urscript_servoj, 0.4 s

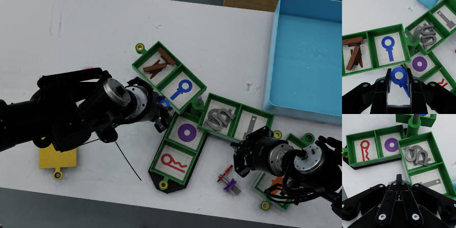R joints 85 -43 -27 101 86 -19 -2, 348 -139 110, 25 44 -86, 87 -50 0, 0. L joints -98 16 25 -80 -117 28 -6, 425 44 139, 29 -36 -89, -79 -62 -1, 30. Camera 174 -2 1019, 25 3 -97, 11 -99 0
servoj([1.4872, -0.7584, -0.4730, 1.7710, 1.5039, -0.3277, -0.0305]) # right
rq_move(255) # right
servoj([-1.7110, 0.2762, 0.4417, -1.3918, -2.0416, 0.4910, -0.1042]) # left
rq_move(170) # left

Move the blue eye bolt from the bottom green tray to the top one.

servoj([-1.6927, 0.1435, 0.4649, -1.1225, -1.9722, 0.4911, 0.0666]) # left
rq_move(255) # left
